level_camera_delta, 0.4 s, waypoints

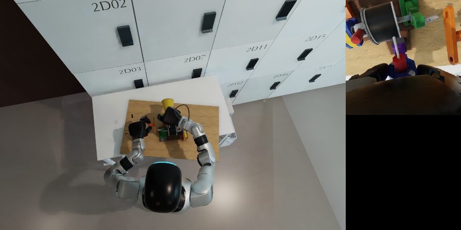R -8 1046 394, -9 94 33, -99 -12 9, 41, tips -28 59 137, -29 108 128, -55 42 57. L -111 1063 356, 58 68 44, -11 -48 87, 14, tips 24 71 127, 29 94 125, 56 43 50. Camera 1181, 1 93 36, 100 -1 0

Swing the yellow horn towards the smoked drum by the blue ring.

R500504495527501502459i500500500m500500500 L500500500500500500486i500500500
